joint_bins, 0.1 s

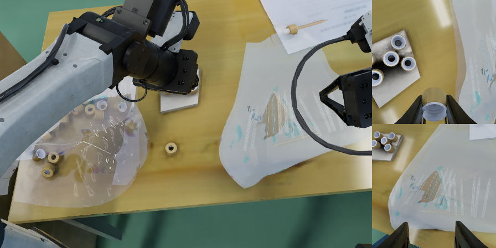R joints -1 63 61 -61 -23 -15, 255 -189 201, 43 39 -82, 39 -90 -22, 41. L joints -27 93 68 -40 14 -16, 323 37 116, 26 -41 -88, -30 -90 33, 21. Camera 0 1 700, 38 6 -92, 3 -100 -5

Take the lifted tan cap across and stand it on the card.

127 127 128 126 129 123 109 126 144 145 112 120 134 36
